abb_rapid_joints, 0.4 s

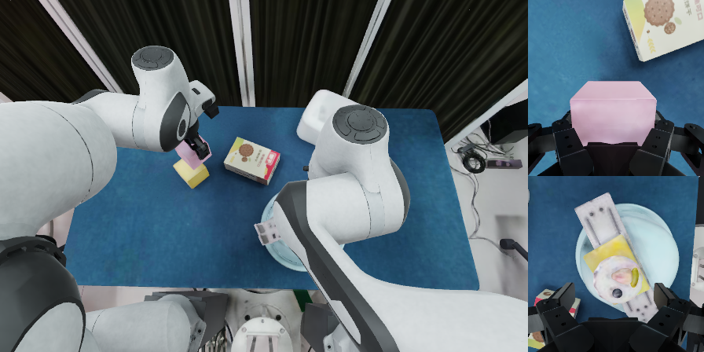R joints 10 -30 17 -158 10 129 62, 320 -93 212, 0 0 -100, -100 -2 0, 85. L joints 16 -5 -18 -145 0 140 -7, 451 243 155, -1 3 -100, -63 -78 -2, 64. Camera 110 8 858, 36 4 -93, 10 -99 -1
T_ROB_R: MoveAbsJ [10.0,-29.8,16.6,-158.4,10.3,129.1,62.1], vmax, fine, tool0;
T_ROB_R: g_MoveTo 84.9;
T_ROB_L: MoveAbsJ [16.2,-4.8,-18.0,-145.2,-0.1,140.2,-7.5], vmax, fine, tool0;
T_ROB_L: g_MoveTo 64.0;

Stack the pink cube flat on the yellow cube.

T_ROB_L: MoveAbsJ [17.1,-6.5,-15.1,-150.3,-3.0,144.1,0.6], vmax, fine, tool0;
T_ROB_L: g_MoveTo 24.0;
